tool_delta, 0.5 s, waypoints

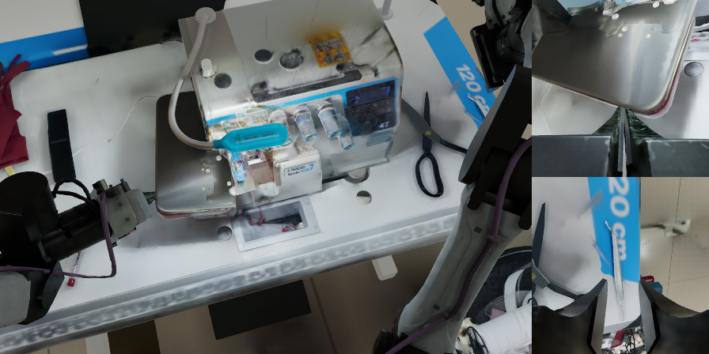R 396 680 548, 11 89 44, 95 -22 21, 32. L -171 688 334, 77 27 58, 44 43 -79, 0. Camera 779, 0 88 47, 100 0 0

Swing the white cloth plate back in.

R500500500500500500501 L532529536496506506500
